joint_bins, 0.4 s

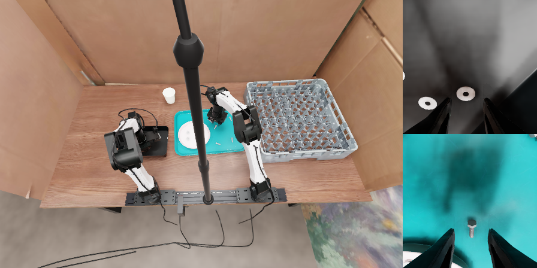R joints 23 134 111 -70 -1 51, 413 -74 39, -2 1 -100, -47 -89 0, 33. L joints 15 100 57 -49 -2 76, 268 329 28, -2 1 -100, -87 -49 1, 31. Camera -187 10 989, 49 0 -87, -2 -100 -2

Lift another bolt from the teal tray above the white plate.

128 128 127 128 128 128 97 128 128 128 128 128 128 91
